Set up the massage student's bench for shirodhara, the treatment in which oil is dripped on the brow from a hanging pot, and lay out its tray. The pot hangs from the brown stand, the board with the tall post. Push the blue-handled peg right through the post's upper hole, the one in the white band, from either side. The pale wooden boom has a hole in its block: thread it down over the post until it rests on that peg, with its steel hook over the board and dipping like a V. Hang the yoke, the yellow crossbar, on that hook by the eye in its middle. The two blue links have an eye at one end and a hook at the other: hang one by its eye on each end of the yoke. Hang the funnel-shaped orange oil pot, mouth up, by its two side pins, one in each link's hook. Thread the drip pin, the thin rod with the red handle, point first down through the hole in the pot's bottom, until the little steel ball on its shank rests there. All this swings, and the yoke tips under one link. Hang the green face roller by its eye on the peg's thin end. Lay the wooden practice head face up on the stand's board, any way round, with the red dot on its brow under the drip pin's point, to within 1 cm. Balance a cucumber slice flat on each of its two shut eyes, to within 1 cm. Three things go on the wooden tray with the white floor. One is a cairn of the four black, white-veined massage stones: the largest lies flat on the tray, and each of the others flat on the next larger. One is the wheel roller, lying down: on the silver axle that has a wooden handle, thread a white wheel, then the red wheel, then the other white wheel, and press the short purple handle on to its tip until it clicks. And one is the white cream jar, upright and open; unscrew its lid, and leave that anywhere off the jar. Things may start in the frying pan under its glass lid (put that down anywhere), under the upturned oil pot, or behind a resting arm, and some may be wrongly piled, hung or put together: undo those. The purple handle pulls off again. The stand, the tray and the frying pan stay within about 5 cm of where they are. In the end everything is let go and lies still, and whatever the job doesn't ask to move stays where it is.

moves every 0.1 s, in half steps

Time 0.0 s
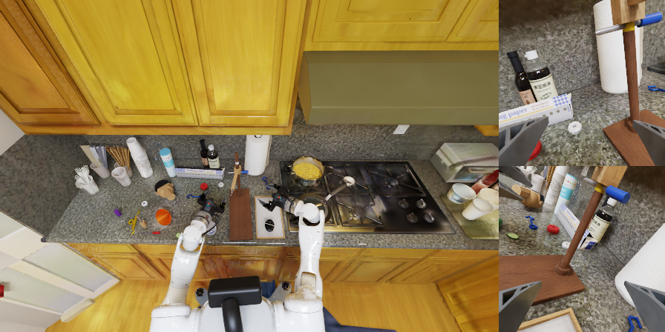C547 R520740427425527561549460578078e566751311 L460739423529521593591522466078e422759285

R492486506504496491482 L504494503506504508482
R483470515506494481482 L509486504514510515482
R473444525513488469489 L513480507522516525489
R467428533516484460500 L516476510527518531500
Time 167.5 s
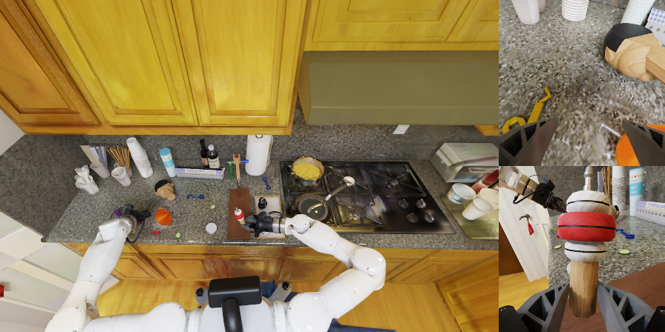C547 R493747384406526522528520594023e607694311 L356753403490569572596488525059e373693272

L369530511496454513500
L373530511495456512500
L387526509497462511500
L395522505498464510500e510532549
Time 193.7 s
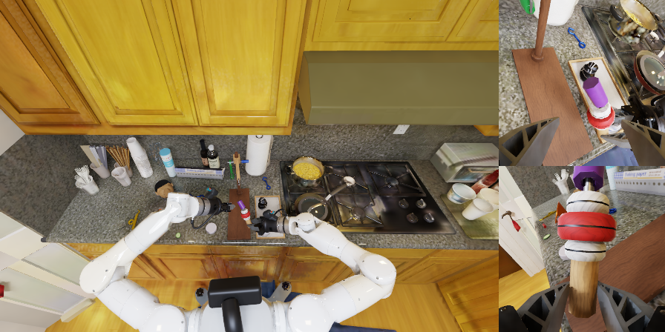C547 R504749384414543527545539581023e610691303 L479718388558570543581458459058e382688304

R604490514462532483490 L417502482505494506500
R606490513461532482490 L393528490505488509500
R606490513460532483490 L389542490505488509500
R604490514460532483490 L384550490503488510500
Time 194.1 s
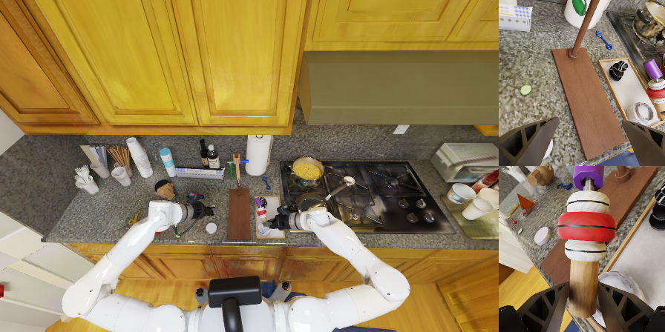C547 R524749385427563527566553554023e613689295 L457723388550571550587465464059e376690289

R603496517461532482490 L384550488503486510500
R580512515461530482490 L384548490503486510500
R562528515461530482490 L384550488503486510500
R530546509465524484490 L384552490503486510500
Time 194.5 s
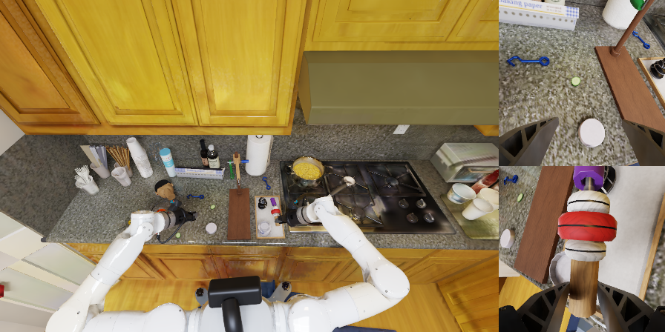C547 R539753388442578522581554522023e612687298 L432731387538572558592473473059e373692273

R513556507468522485490 L382554489503486510500
R504556503473516487490 L383552491502486508500
R504548503478512489490 L381552492502486508500
R504542503488508495490 L381552492502486508500
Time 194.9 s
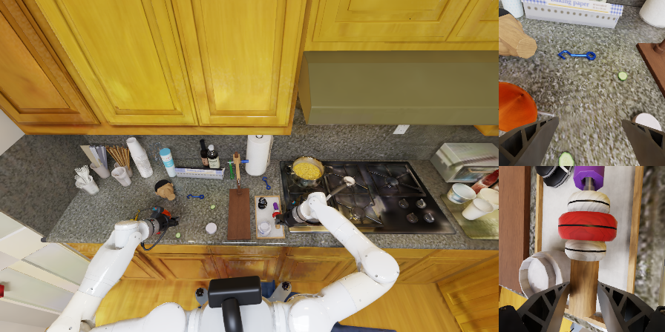C547 R540763389449585514586551503023e609684306 L407740386527572564596481481059e374691261

R503538501 L380554490502484508500
R503532496 L380554490502484508500
R504526495 L380554490503486510500
R504514498 L378554491503486510500e503482487
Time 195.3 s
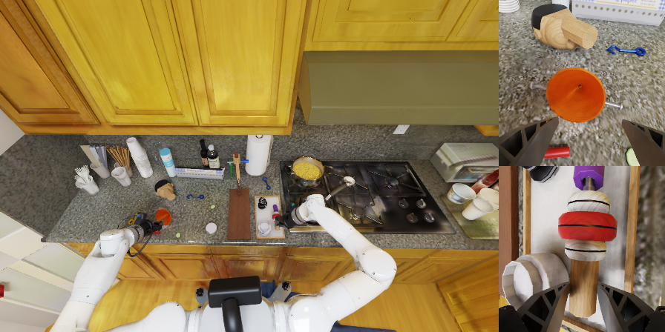C547 R540767389450585514586551502023e608685308 L385748386516570569599488489059e374691255

R504508498 L378556491502484508500e502482495
R504504498499500498514 L380552490500484509500
R504504498499500498514 L383548491503486510500
R504504498499500498512 L397546492502488508500
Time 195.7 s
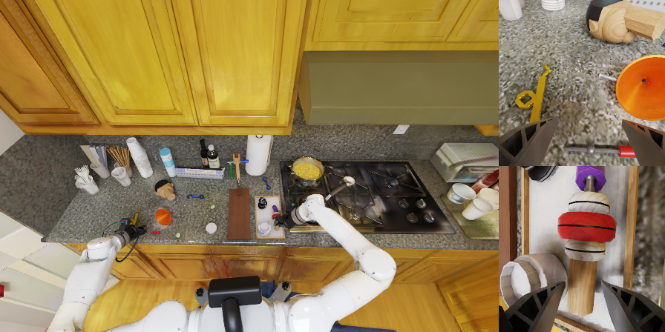C547 R540768389450586513586550502035e608685308 L358757385503568573600496501059e375689255

R504504498 L412546491501488506500
R504504498e496486505 L432536495500492504500
R504504498e496484505 L444532493499494503500
R504502500 L462522497501496502500
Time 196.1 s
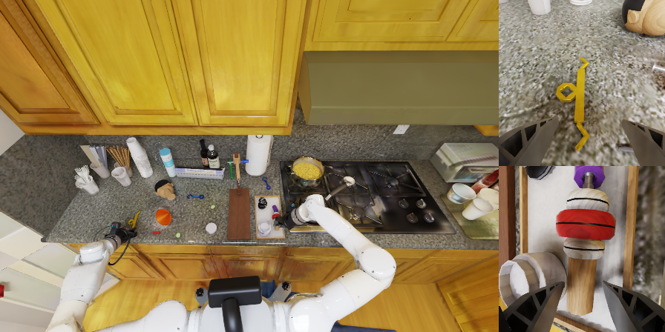C547 R540768389450586513586550502036e607683308 L344763384496567574600499507059e374689258

L474520498499496503500
R504504498 L493514499
R504504498 L502508499
R504504498 L504506500
